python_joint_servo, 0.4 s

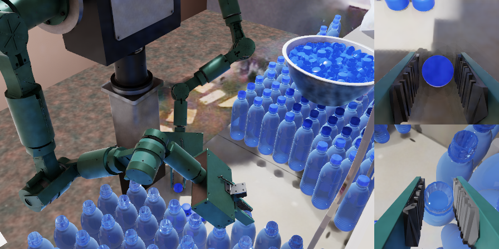R joints -87 87 96 -118 18 81 -19, 510 -198 201, 56 37 -74, 55 -84 1, 24. L joints 52 98 22 -72 2 53 -81, 227 -87 25, 35 -54 -77, -84 -55 0, 31. Torso joints 237. Base. Camera 697 -692 873, -46 64 -62, 81 58 0
right.servo_j([-1.520, 1.525, 1.672, -2.062, 0.320, 1.417, -0.333])
right.gripper.move(0.024)
left.servo_j([0.904, 1.713, 0.379, -1.258, 0.039, 0.934, -1.409])
left.gripper.move(0.031)
torso.move(0.237)
base.move(0.000, 0.000, 0.000)

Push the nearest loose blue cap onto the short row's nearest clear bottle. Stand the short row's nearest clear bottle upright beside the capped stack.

right.servo_j([-1.518, 1.525, 1.673, -2.066, 0.320, 1.422, -0.333])
right.gripper.move(0.021)
left.servo_j([0.904, 1.712, 0.379, -1.266, 0.039, 0.938, -1.409])
left.gripper.move(0.028)
